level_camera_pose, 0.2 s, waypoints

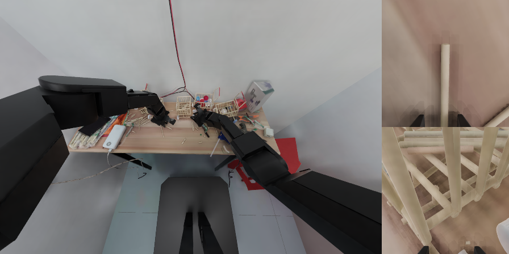R 12 586 415, -67 53 52, 62 -1 79, 28. L -172 592 354, 9 100 -3, -48 1 -88, 22. Base. Camera 608, 0 87 49, 100 0 0
R503646354433553552562499579028 L457648339509600497452501412022 B500500500

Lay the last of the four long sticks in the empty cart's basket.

R503647354434553553562500578023 L458649338509599496452501412022
